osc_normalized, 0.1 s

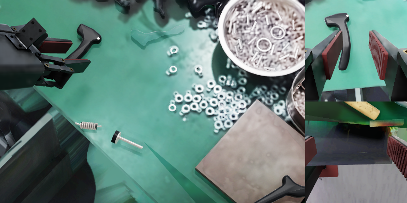R 443 -436 139, 1 -1 -100, 0 -100 1, 86. L 542 167 56, 58 -8 -81, -13 -99 1, 35. Camera 342 -182 849, 27 24 -93, 66 -75 -1

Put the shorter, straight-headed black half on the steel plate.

[0.000, 0.000, 0.000, 0.000, 0.000, 0.000, -1.00, -0.003, 0.003, -0.078, 0.008, 0.002, 0.011, 0.12]
